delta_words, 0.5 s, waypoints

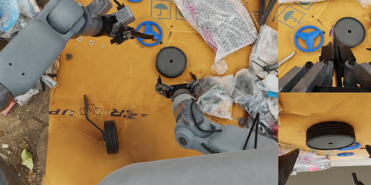R 120 1120 360, -9 64 76, -99 1 -12, 101. L -4 1004 452, 61 77 18, 41 -11 -90, 7. Camera 1170, 0 97 26, 100 0 0

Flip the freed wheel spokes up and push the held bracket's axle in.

R left 3 down 33 away 32 tipaway 0 L left 2 up 1 away 2 tipaway 0 close 7
